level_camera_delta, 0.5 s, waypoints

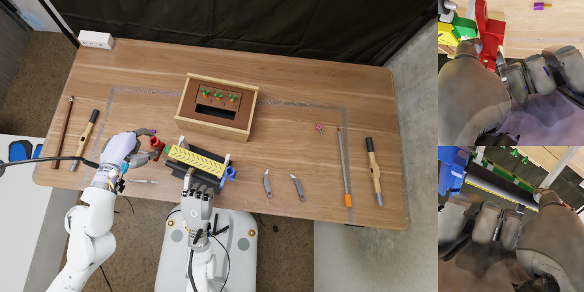R -85 717 107, 9 43 90, -25 88 -40, 18, tips -60 -147 228, -58 -175 230, -30 -142 132, -10 -145 128, 10 -152 121. L -202 686 194, 45 87 21, -42 -1 91, 25, tips -55 156 214, -55 192 217, -24 158 120, -4 160 116, 15 166 107. Camera 882, 0 96 27, 100 0 0

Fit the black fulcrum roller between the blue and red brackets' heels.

R500500500500500500482t500500500r500500500l500500500 L514499493501500500475t500500500
